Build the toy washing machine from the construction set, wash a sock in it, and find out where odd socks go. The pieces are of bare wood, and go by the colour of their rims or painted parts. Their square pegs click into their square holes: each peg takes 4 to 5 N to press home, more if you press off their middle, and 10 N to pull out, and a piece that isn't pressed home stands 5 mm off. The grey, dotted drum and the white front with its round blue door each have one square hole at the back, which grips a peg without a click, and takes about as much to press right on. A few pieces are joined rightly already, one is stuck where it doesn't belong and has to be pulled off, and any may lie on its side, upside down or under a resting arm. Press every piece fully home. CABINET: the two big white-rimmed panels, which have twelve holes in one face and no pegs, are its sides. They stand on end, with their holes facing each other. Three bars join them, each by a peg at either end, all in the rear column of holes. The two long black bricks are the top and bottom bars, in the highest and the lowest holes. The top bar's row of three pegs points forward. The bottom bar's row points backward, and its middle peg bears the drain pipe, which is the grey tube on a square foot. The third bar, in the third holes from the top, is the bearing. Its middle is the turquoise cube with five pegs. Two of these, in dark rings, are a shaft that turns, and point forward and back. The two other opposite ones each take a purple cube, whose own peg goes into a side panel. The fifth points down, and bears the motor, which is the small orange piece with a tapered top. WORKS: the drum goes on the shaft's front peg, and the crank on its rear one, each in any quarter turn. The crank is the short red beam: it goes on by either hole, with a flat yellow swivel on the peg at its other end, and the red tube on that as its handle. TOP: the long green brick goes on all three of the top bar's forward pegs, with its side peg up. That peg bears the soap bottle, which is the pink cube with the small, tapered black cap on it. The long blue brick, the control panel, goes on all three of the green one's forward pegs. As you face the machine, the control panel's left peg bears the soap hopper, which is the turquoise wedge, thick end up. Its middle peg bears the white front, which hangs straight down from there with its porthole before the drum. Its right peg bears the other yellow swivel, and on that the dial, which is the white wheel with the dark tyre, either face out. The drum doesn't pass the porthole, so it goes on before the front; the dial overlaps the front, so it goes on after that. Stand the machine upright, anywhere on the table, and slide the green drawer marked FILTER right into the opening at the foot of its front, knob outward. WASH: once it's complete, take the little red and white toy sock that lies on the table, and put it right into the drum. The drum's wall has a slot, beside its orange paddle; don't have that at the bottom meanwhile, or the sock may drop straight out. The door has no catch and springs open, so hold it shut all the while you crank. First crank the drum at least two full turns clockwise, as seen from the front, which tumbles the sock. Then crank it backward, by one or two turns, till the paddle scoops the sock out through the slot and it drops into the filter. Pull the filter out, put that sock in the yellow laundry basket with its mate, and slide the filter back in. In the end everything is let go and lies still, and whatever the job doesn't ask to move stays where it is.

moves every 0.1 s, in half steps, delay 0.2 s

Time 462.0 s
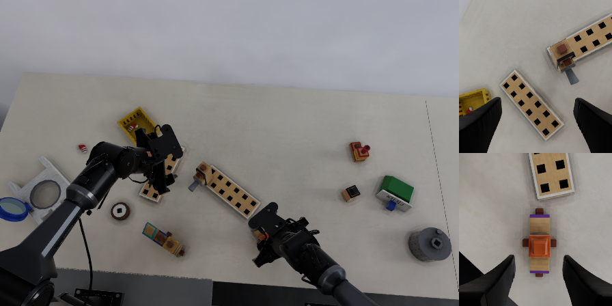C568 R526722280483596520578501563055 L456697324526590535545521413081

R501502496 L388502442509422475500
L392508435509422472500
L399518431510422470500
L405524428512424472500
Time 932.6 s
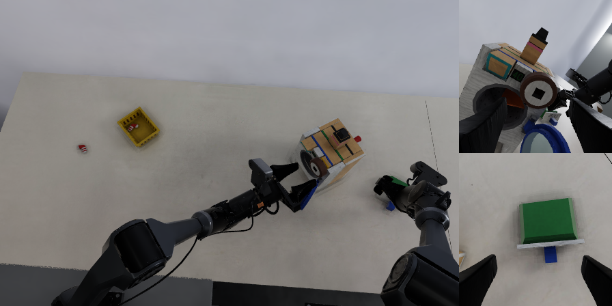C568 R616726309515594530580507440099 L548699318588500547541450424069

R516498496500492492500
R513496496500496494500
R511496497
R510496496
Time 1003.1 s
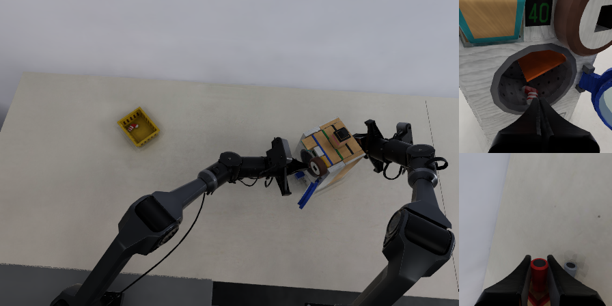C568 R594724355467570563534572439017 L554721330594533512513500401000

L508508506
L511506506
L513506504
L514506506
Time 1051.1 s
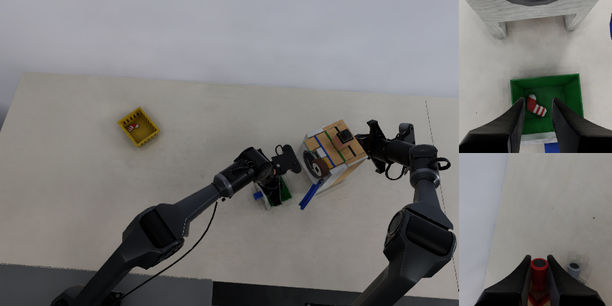C568 R595724354467570563533571438017 L532731322535593511530501404030

L501514507500504500500
L500514508500504500500
L501512510499504499500
L503510511499504499500
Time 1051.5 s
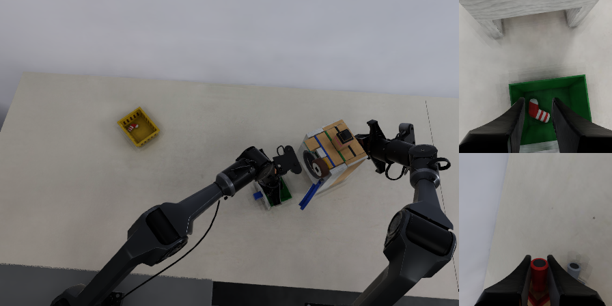C568 R595724354467570563533571438017 L533734322534593510526501404030

L500506508
L497502506
L496498504
L497496506
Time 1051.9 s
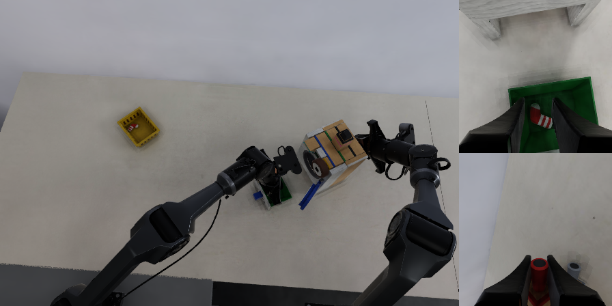C568 R595724354467570563533571438017 L534736323535593509524500403030

L497496506
L497496506
L496496504
L496496504
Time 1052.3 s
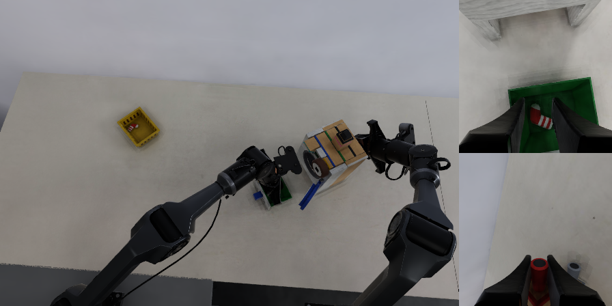C568 R595724354467570563533571438017 L534736323535593509524500403030

L496498504
L496496504
L496496504
L496498504
L496498504
L496496504
L496498504
L496498504
L496496504
L496496504
L496498504
L496498504
L496498504
L496496504
L496496504
L496498504
L497498503
L497496503
L499504501
L500510500
L500514497500502500500
L501516496
L504516496
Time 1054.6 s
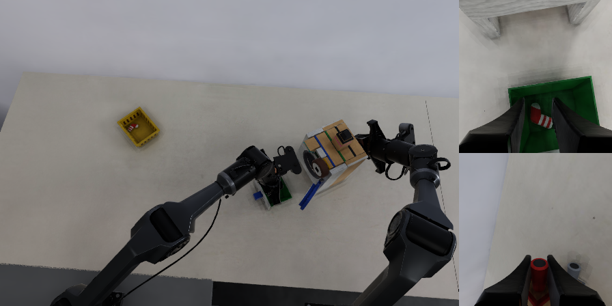C568 R595724354467570563533571438017 L533737323534593508524500403030

L507510496
L507508496
L506510494
L506508494
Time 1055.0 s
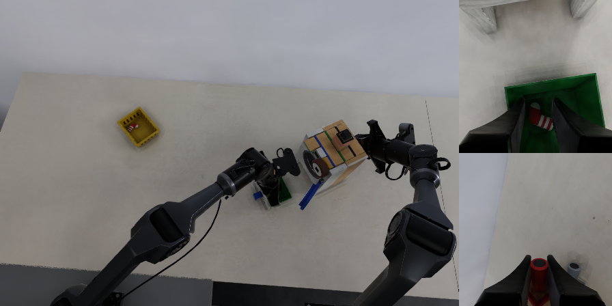C568 R595724354467570563533571438017 L533740322534594508524500403030

L507506496
L506502497
L506504497
L506502497
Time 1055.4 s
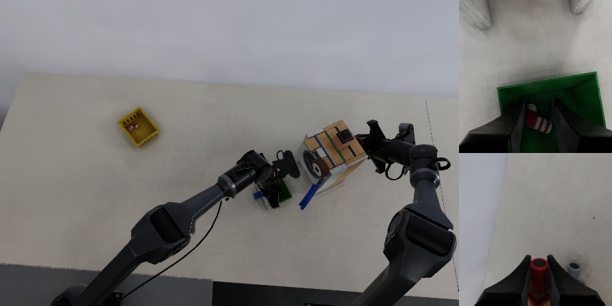C568 R595724354467570563533571438017 L533742322534594508524500403030

L506500497
L504500496501502499495
L504500496501502499495
L504500496501502499495
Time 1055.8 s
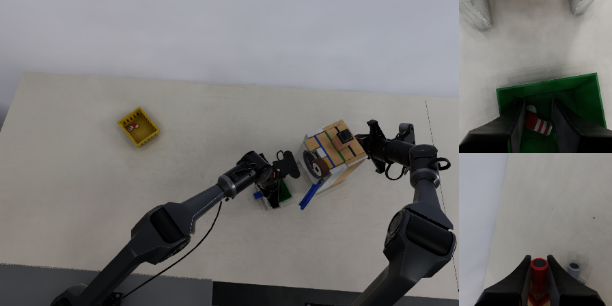C568 R595724354467570563533571438017 L533742322534594508524500403029

L503500494500502500495
L503500494500500500495
L503500494500500500495
L503500494
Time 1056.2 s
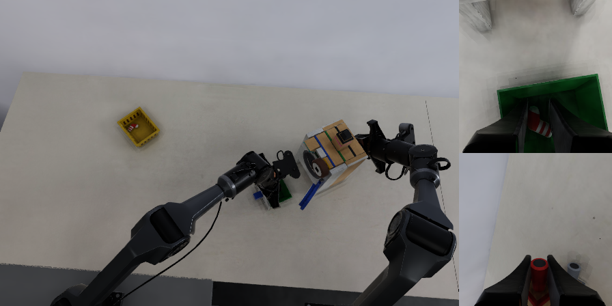C568 R595724354467570563533571438017 L534742322535593509524500403022

L503500494
L503500494
L501500496
hold
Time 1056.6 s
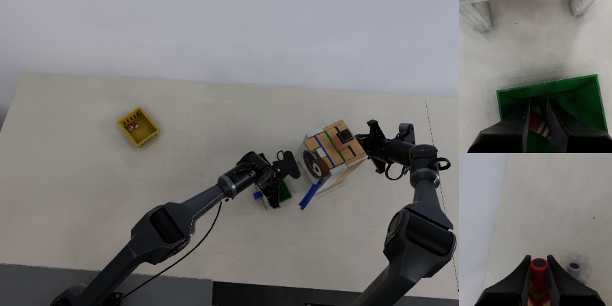C568 R595724354467570563533571438017 L534742322535593509524500403018

L500500497500500500495
L499500499500500500495
hold
hold
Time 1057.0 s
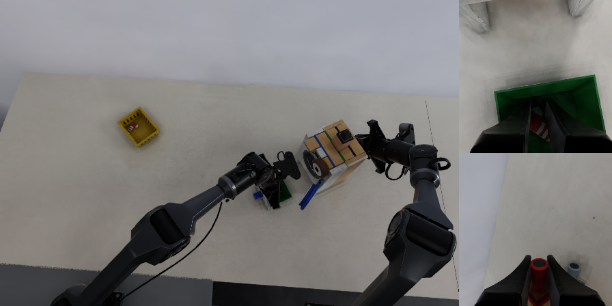C568 R595724354467570563533571438017 L534742321535593509524501403015

hold
hold
L500500500499500501495
L500500500499500501495
L500500500500500500495
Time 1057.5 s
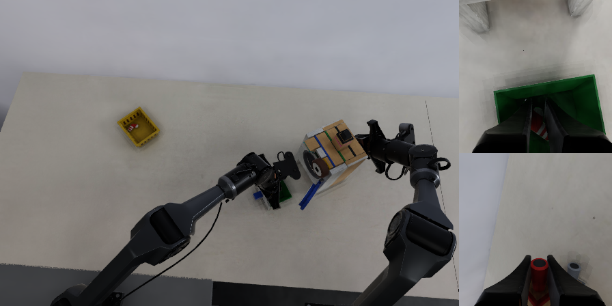C568 R595724354467570563533571438017 L534742321535593509524501403013

L499500501500500500495
L499500501500500500495
L500500503500500500508
hold
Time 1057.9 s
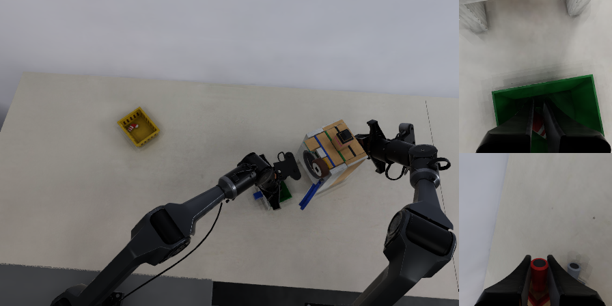C568 R595724354467570563533571438017 L534742321535593509523500403011

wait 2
L497484500
L496466499
L496452496
L496440496
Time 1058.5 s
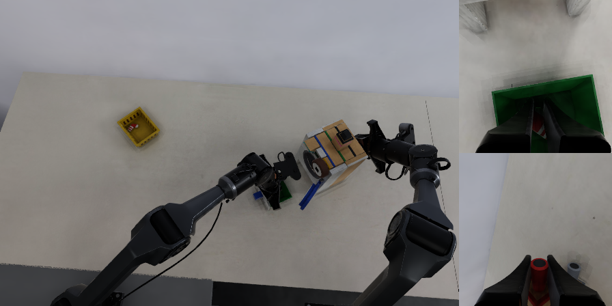C568 R595724354467570563533571438017 L534742321535593509523500403011

L499434496
L500432497
L500448500
L500466503
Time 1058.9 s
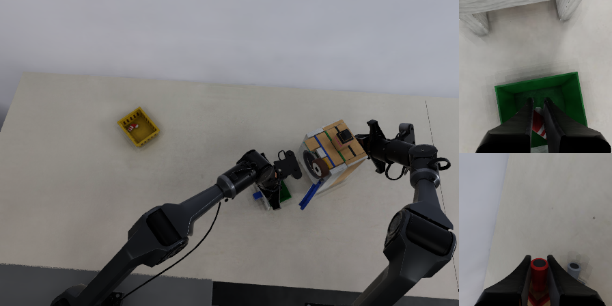C568 R595724354467570563533571438017 L533735319534594507523499403011

L500480506
L500484506
L500484506
L500484506
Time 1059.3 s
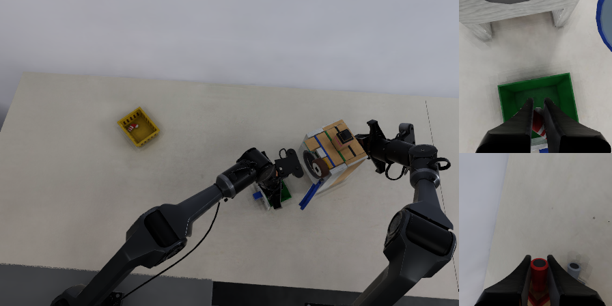C568 R595724354467570563533571438017 L533732319534594507523499403011

L500484506
L500484506
L500484506
L500484506
L500484506
L500484506
L500484506
L500484506
L500486506
L501488504
L501488504
L501490504
L500492503
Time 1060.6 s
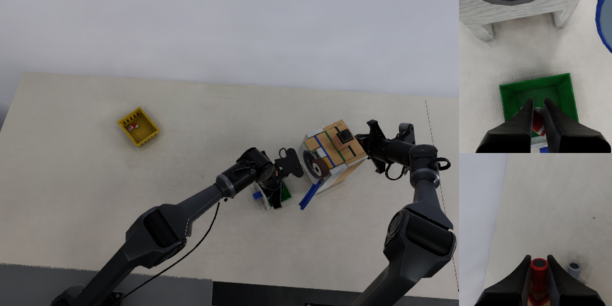C568 R595724354467570563533571438017 L533731319534594508523500403011

L500492503
L500492503
L500494503
L500494503
L500494503
L500494503
L490478530506494494500
L478464558511488492500
L458462586514482489500
L435468611516476490500
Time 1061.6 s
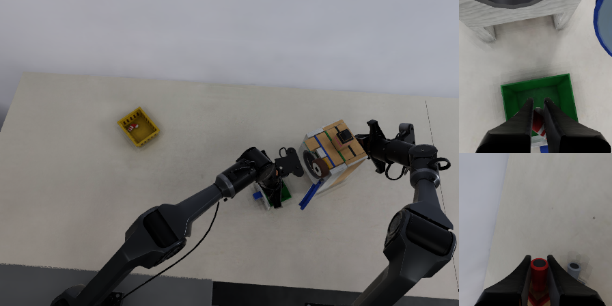C568 R595724354467570563533571438017 L533730320535593509524500403011

L412472627519470490500
L398474633520468492500
L386472633523468492500
L378468630524466493500
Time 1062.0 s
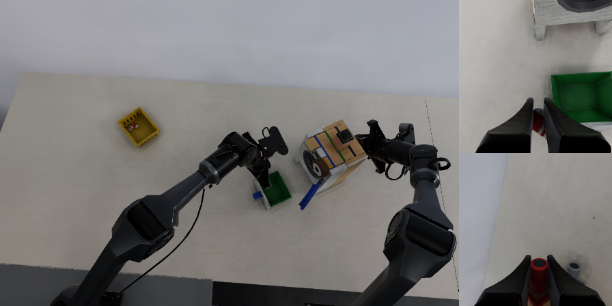C568 R595724354467570563533571438017 L523725336537590521536506407011

L371470620524468493500
L364472613523468495500
L354480600521468496500
L347486590521468499500
